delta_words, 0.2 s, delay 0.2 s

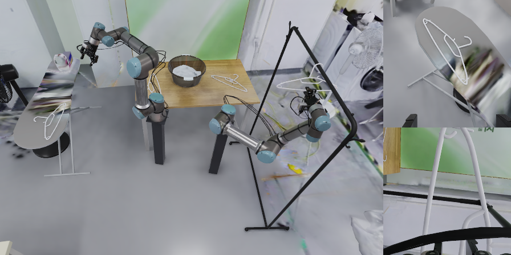R 786 941 1157, 5 7 100, -11 -99 7, 30. L -741 1146 1603, -46 85 -26, -81 -28 51, 87. Camera 1539, 5 76 65, 100 -7 0

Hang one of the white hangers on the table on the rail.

R left 167 up 50 away 10 tipnear 16 cw 20 tipright 19 open 1 L right 0
